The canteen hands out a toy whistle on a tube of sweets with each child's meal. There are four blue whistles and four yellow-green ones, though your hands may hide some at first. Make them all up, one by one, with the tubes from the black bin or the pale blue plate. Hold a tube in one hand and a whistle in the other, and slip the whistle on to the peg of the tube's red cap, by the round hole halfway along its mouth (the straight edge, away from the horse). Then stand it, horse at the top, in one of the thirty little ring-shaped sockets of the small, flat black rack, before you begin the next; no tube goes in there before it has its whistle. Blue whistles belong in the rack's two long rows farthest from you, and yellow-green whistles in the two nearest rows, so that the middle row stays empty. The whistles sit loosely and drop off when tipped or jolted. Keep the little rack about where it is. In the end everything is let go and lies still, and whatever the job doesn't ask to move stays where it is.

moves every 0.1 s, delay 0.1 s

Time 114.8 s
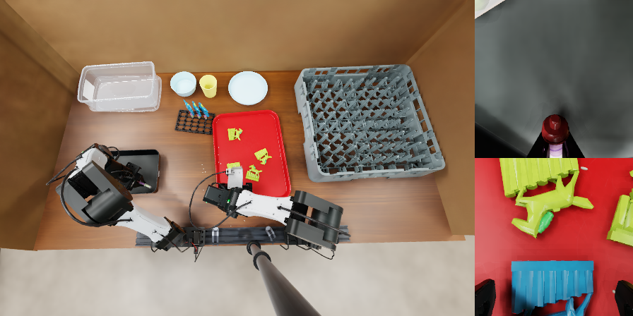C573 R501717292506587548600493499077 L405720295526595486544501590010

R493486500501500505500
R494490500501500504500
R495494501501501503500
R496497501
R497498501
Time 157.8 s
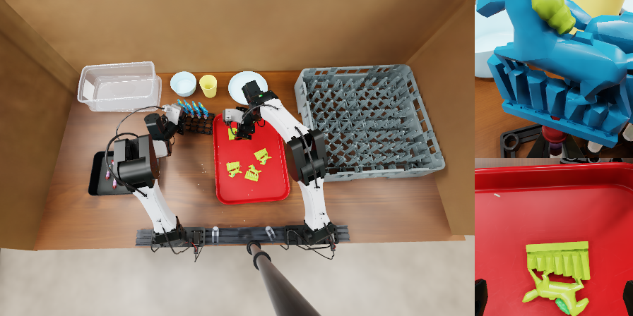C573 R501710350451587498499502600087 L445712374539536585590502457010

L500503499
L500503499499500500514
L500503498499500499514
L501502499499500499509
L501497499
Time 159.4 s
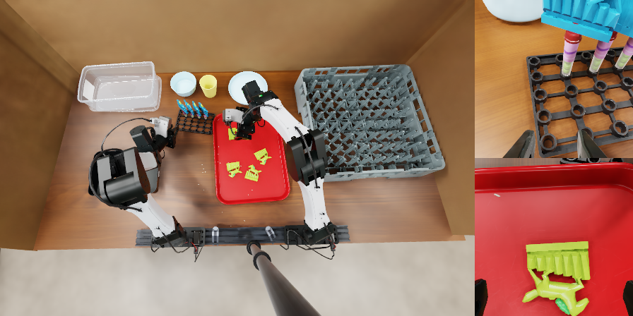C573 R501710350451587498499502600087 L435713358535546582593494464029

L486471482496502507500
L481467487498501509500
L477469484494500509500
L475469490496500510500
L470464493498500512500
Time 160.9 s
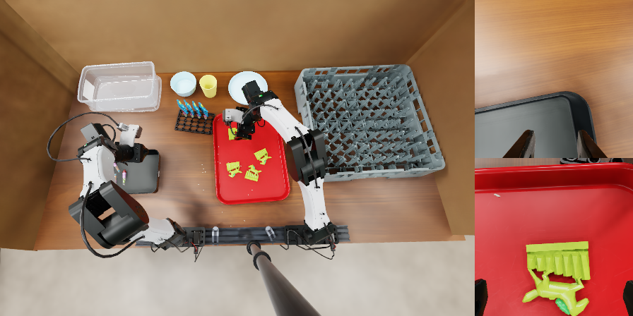C573 R501710350451587498499502600087 L411698324519590538598486483029

L462489479482498510500
L460491480481497511500
L461494480480497510500
L462496480479497510500
L464500481479497510500
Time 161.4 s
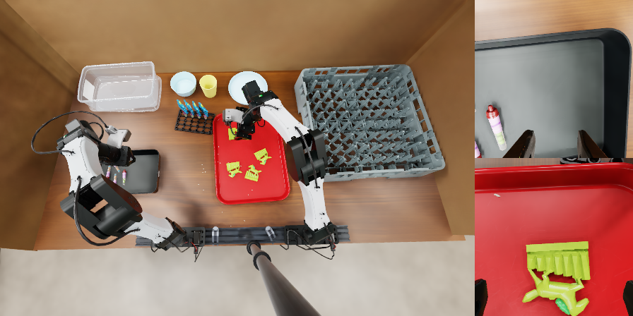C573 R501710350451587498499502600087 L399695314512599511599489493029

L466503482479496510500
L467510483480496510500
L469513484482495510500
L475512487485496508500
L481511492491497506500
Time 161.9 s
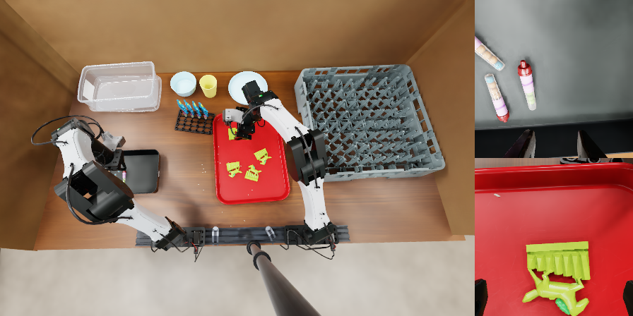C573 R501710350451587498499502600087 L390701306505599484600495499029

L485510497497499505500
L488510499500499504500
L492511499
L496512497
L497513497
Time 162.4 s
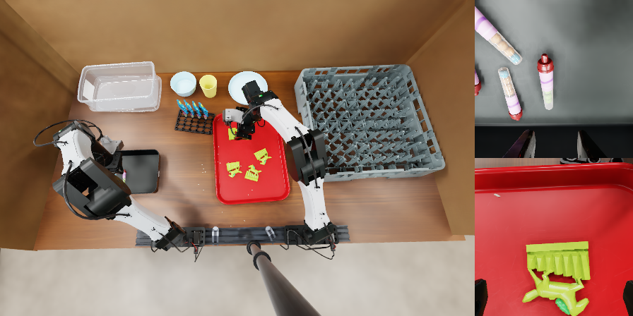C573 R501710350451587498499502600087 L386705304502598480600499502029

L497513497
L497512497
L497511498
L497508498
L498506499
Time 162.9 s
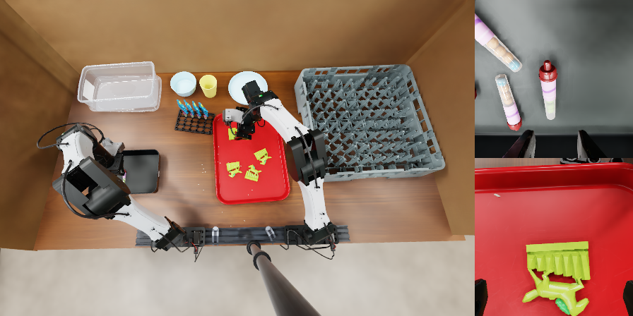C573 R501710350451587498499502600087 L385708304502598479600499502029

L498504499
L498504499
L498504499
L498504499
L498503499
L499502500
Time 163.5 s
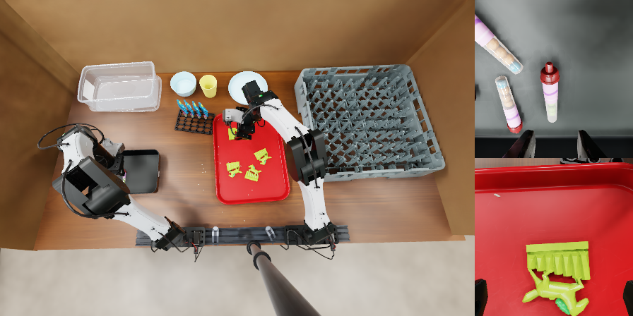C573 R501710350451587498499502600087 L385709303501598479600499503029

hold
hold
hold
hold
R496503499500498500500
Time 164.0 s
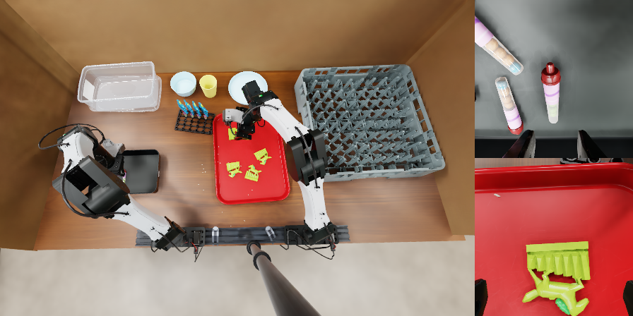C573 R501710350451587498499502600087 L385710303501598478600499502029

R491506498500496500500
R487511498500495500500 L499508498500504500500
R483516498500494500500 L498515497500507500500
R485516500500495500500 L500514495499506499500
R490517501499496500500 L501510495498504499500
R493515504 L500507497
R494514505 L500508498
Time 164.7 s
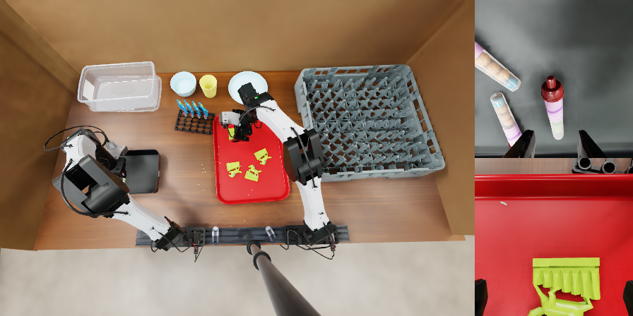C573 R498712348451587496495502600087 L384714303500598479600499496029

R495515504 L501510498
R495517504 L502510497
R496520502 L502508497
R497523500 L501506498
R498523498 L501504498
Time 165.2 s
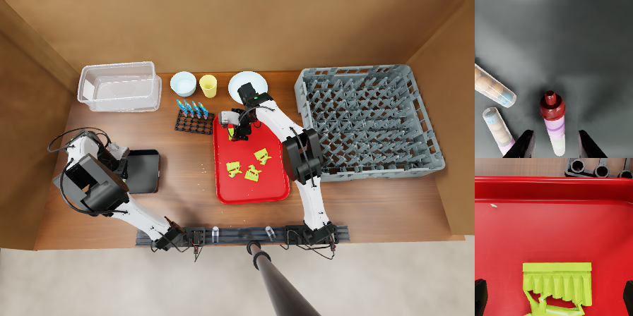C573 R497713350450587497494500600087 L384717303499598478600500495029

R499525497497499498500 L501505498
R499527496497499498500 L501505498
R500529495496499497500 L501505498
R500527494495499497500 L501504498
R500524494496499497500 L501502498
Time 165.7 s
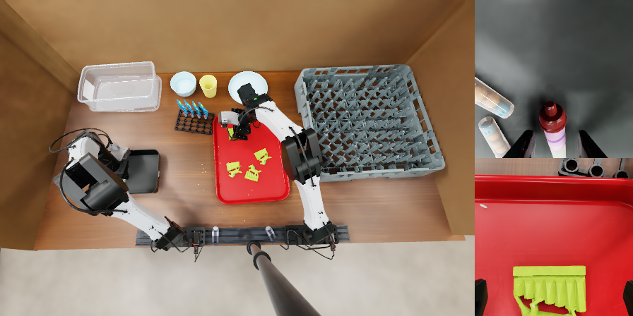C573 R496714351450586499494498600087 L384719303499598478600500495029

R500521495497499498500 L501501498
R500519495497499498500
R500519495497499498460 L501501498500499500477
R500518495497499498460 L501500499500499500477
R500516495497499498473 L500500500500500500491
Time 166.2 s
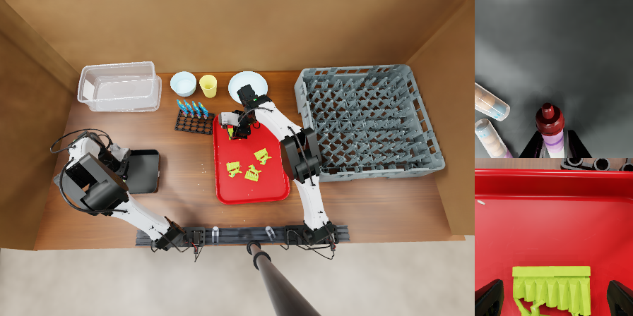C573 R497717351450587498494499600058 L384720302500598478600499495013

R499512496498499498492 L500498500
R500510497 L500498500
R501510498 L500498500
R501509498 L500498500
R501509498
R501509499 L500498500
R501509499
R501509498
R501509498
R501509498
R501509498
R501509499
R501509498
R501509498
R501509499
R501509498
R501509499
R501509498
R501500499
R500492499
R500491501500500498540
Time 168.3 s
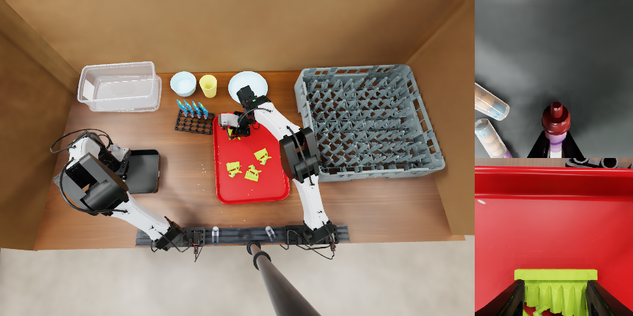C573 R496718350450587496493501600041 L384720302500598478600499495009

R500492503500500499540
R501493506502501500522
R500488510503501501500
R501490508503501501500
R501494508503501501500
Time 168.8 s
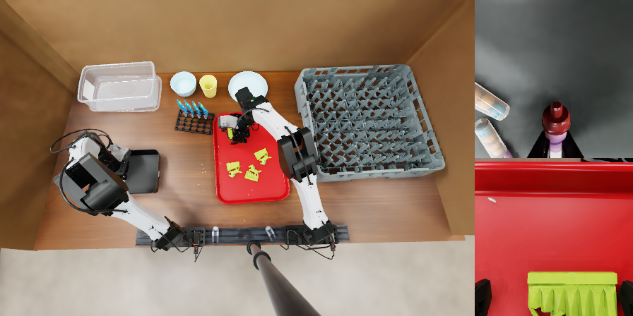C573 R496719348452587492492505600082 L384720302500598478600499495009

R501497506
R502497506
R502500504501501500500
R503503502
R503505502
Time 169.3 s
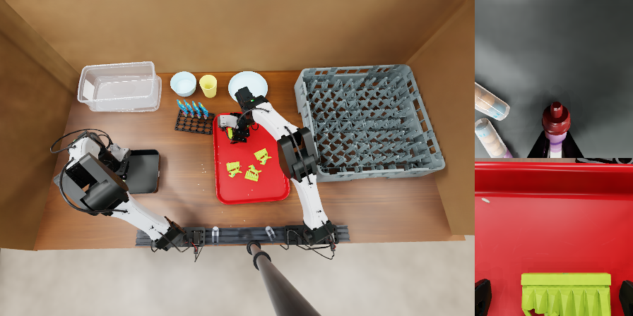C573 R496719349452587493492503600082 L384720302500598478600499495009

R503506501
R504507499
R505506498
R505506498498501499500
R505506497497501499500
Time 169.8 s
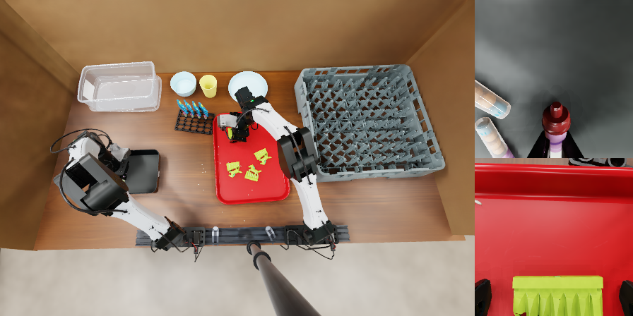C573 R495720350451587495492501600082 L384719302500598478600499495009

R505506497497501499500
R505506498498501499500
R505506498
R505506497498501499500
R504506497497501499500
R503506496498501499500
R503506497
R503506496498501498500
R504506497498501498500
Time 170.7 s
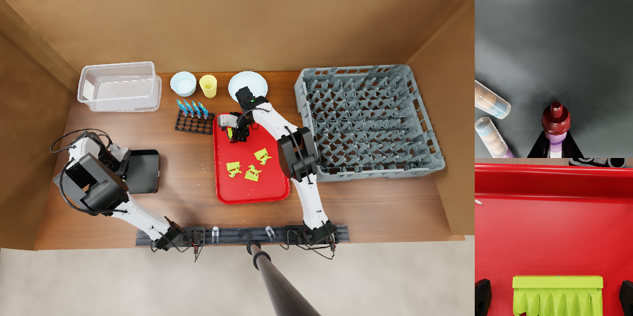C573 R495720350450587495491501600083 L384719302500598478600499495009

R504506497498501498500
R504506498498501498500
R504506498
R503503499500501498500
R503499500
R503500500500502499460
R503500500500502499460
R503500499500502499478
R504500498499502498487
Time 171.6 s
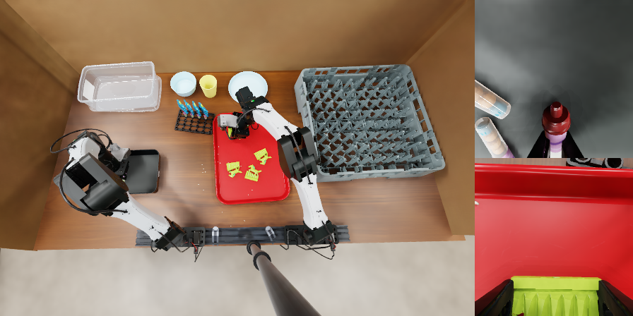C573 R495720351450586495491500600053 L384719302500598478600499495009

R504500497499502498487
R504500498499501498487
R504500498
R504499499
R504500498
R504499499
R504499499
R503500499
R503499498
R503499499
R503499499
R503499499
R503499499
R503499499
R503499498
R502489501502501500490 L498491503502500502500
R501479503504501501490 L496482505505500504500
R500470504505501501490 L494475507507500506500
R498460507508501503490 L494472507507500507500
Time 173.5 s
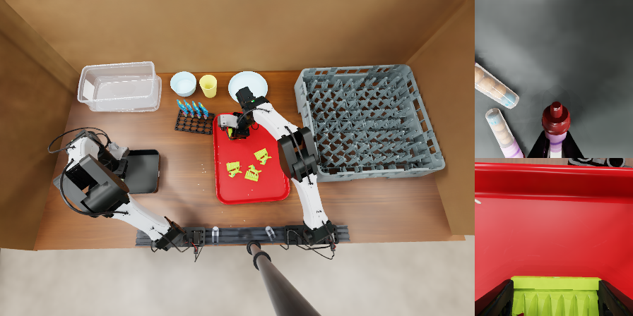C573 R495720350450586495491501600053 L384717303498598480600501495009

R498458509505505504490 L500476504504500504500
R497456509503509505490 L505480502
R495453510498514506490 L515482502
R494452510495518507490 L522481503501500500500
R494450512494520508490 L530483505504502498500
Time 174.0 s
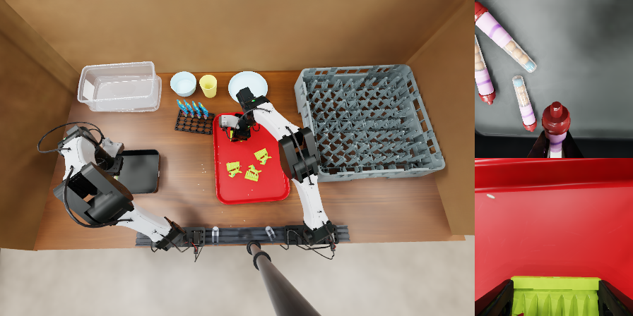C573 R497719347453588491499509600053 L384706304492599486600507495009

R494449515494522509490 L534488504505503496500
R494448516493523509490 L536496500505504493500
R494446517493523509490 L537502500506505490500
R493446517493523510490 L538503500507506489500
R494448516493523510490 L540503501508508488500
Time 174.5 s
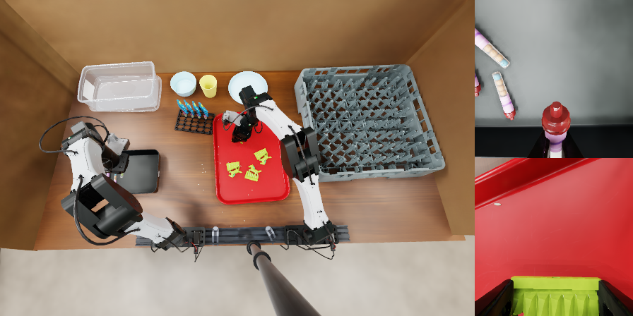C573 R500716345453587486526529592053 L394699305493600495599507492009

R495449514492523510490 L541502504509509489500
R496448514493523509490 L542503505509510489500
R495446514493522509490 L544503505509510489500
R496444513493522509490 L545504505509510488500
R496443514494522510490 L545504504509510488500
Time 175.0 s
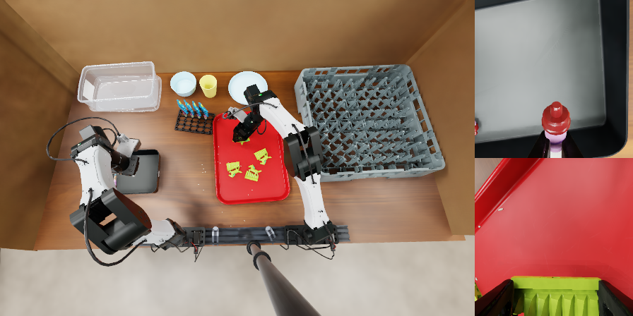C573 R503714343451585480550546573053 L406696305502600507599500483009

R497443513494523509490 L546504504509510488500
R498442512494523509490 L547504504509510489500
R499442509493522508490 L548503504509510489500
R501445506492522508490 L549504503508509488500
R502449505491522507490 L548504503507508488500
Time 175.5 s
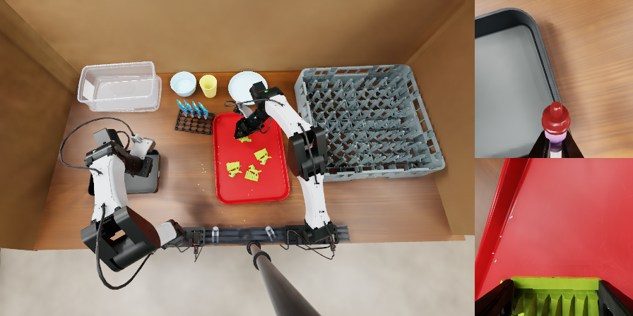C573 R505709343446582478566557550053 L420695307510598519596495473009

R503450504490521507490 L548505502507507488500
R503451504490521507490 L548505502507506488500
R503451504491521506490 L548505501506506488500
R503451503491521506490 L548505500505506488500
R503451502490521506490 L548506500505506488500
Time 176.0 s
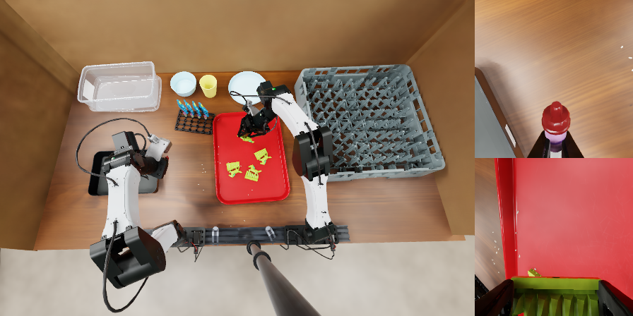C573 R509705341442578475576562517053 L435694309520593530592493461009

R504452502490521506490 L547506499505506488500
R504453502490521506490 L547506498504506487500
R505454502490521505490 L547507497503505488500
R504454502490521505490 L547507497503505488500
R504454502490520505490 L546508496502505488500
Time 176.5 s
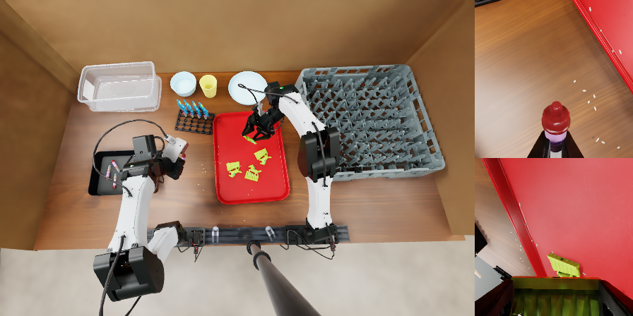C573 R513701338438573472578560483053 L451692311531586540587491451009

R504455502489520505490 L545508495501505488500
R505456502489520504490 L544509495501506489500
R505457502489520504490 L544509495501506489500
R504457501490520504490 L543510494501506490500
R504458501490520504490 L542510493501506490500
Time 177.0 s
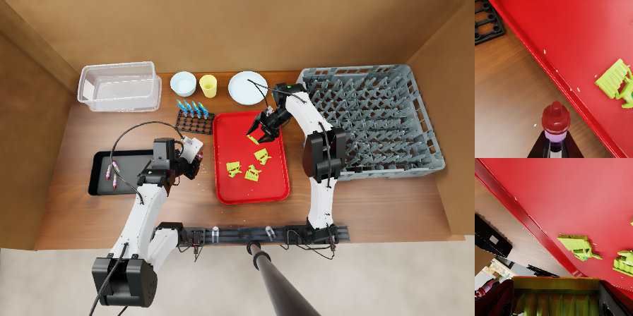C573 R518697335433568469572546448053 L469691313544576548580491441009

R504458501489520504490 L541511493500506490500
R504459501489520503490 L540512494500506491500
R504460502489520503490 L540513494500506492500
R503460501489519503490 L538516493500506493500
R503460501488519503490 L536520493499506494500
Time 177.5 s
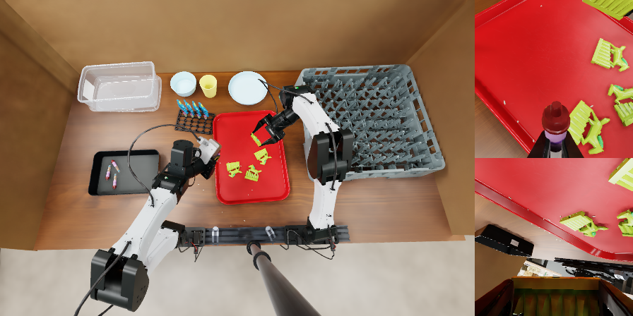C573 R521694332429563468558527423053 L486688315558563552572491431009

R503462501488519503490 L533522494498506495500
R503463502488519503490 L531522495499505496500
R502464502488519503490 L530522496499505496500
R502464502488519502490 L528522495500506497500
R501464502488519502490 L526523496500506497500
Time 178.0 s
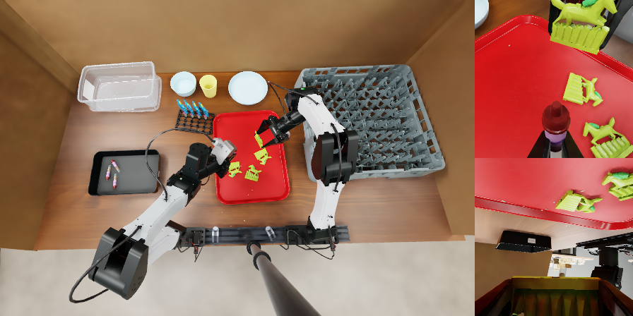C573 R523692329425558468541502409053 L501687316569550553564493424009

R501464502487519502490 L525523495500506497500
R500465502487518502490 L524523495500506497500
R500467502487518502490 L524523495500507498500
R499468502487518502490 L522523495500507498500
R499468503486518502490 L522523495501508498500
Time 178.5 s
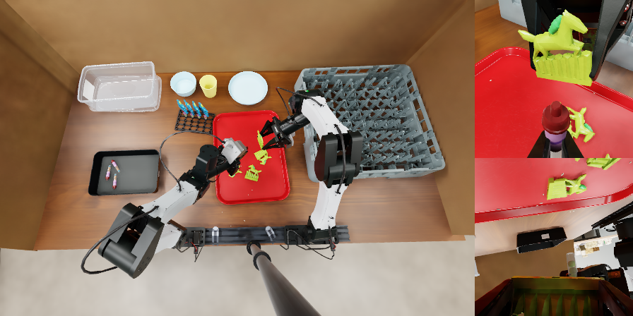C573 R525690326421552468521475405053 L511687319577537553558497418009

R498468504486518502490 L521521494502509497500
R497469504487517503490 L519521492501510498500
R497470505493514503490 L514521490499509499500
R496470506498511503490 L512519491497507501500
R495471506502509504490 L512517493497506501500
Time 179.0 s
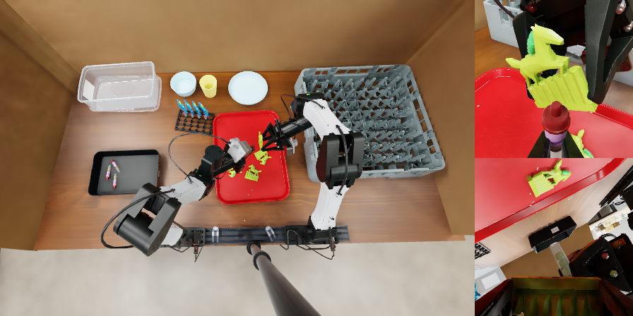C573 R525689324417547469504451413053 L517688321582528551553500415009

R495472506503508504490 L513514495498506501500
R494473505503507504490 L514511498499505501500
R494473505503506504490 L515508500500505500500
R493473505504505504490 L514507500500505500500
R494472506506504505490 L511509498499504501500
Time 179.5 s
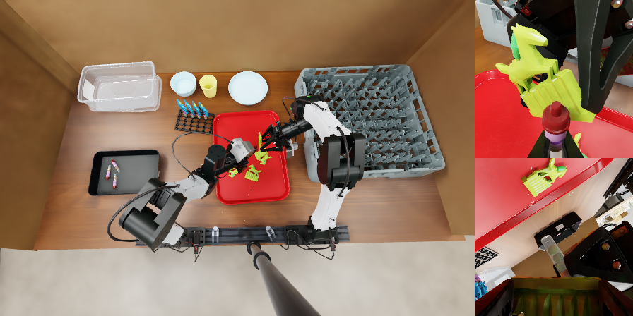C573 R524689324416546471498445417053 L520690321583528549551500414009

R495472506508504505490 L509510496498504501500
R495472507509503505490 L508510495498504501500
R496472507509503505490 L507511495498504501500
R496472507509502505490 L507511495498504501500
R496472507509502505490 L507511495498504501500
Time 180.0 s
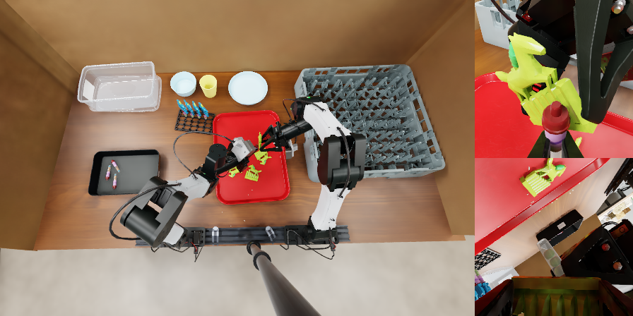C573 R524689324415546472496443418053 L521690322583527548550500414009

R496475506509502504490 L506508496499503501500
R496480506507501504490 L505504496500503501500
R496486504503501503490 L505502496500503500500
R496491503501501503490 L504502496
R498495502 L501501498
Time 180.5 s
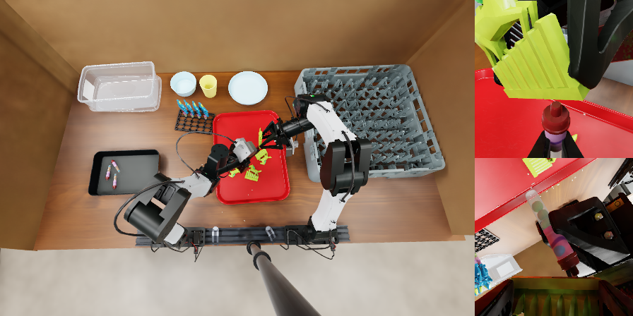C573 R524684325414545477496449414053 L522692321584529546548499413009

L497499502
L497499503
R500502500 L497499503
R501502499 L497499503
R501503499 L497499503
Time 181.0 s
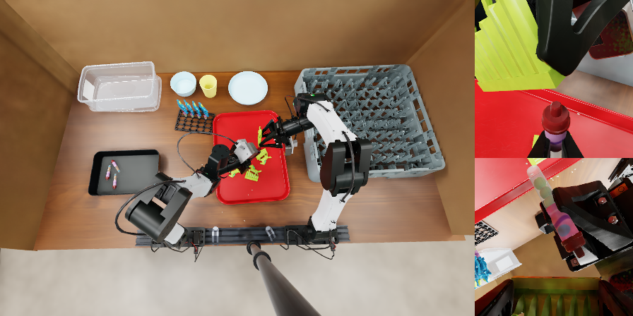C573 R523682326412543478497449414053 L523692320585529544546499411009

R502503499 L498500502
R501502499 L498500501
L498500501
L498500501
L498500501
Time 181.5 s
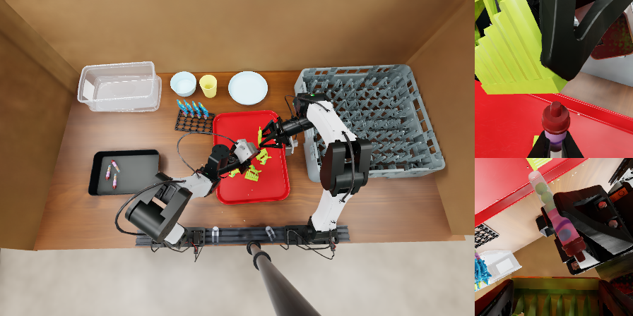C573 R523682326413544478496449414053 L523692320585528544546499411009

L498500501
L499504501
L500507500
L500509500
L499514500497500502500
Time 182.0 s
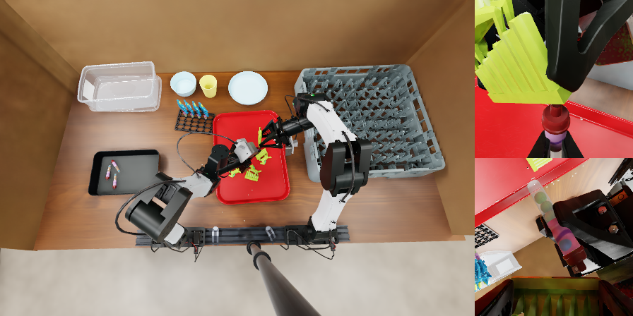C573 R523682326413545478496449414053 L523691321585526545547501412009

L499511497497500502500
L499507495
L499504499
L499501502
hold
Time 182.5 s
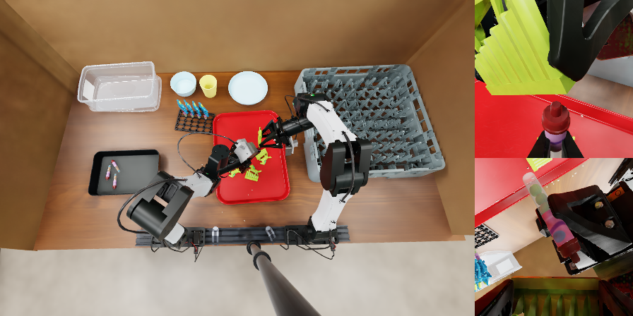C573 R523682326413545478496449414053 L523693321585528545547500412009

L501495503
L501493503
L501494503
L501494502
L501494502
L501494502
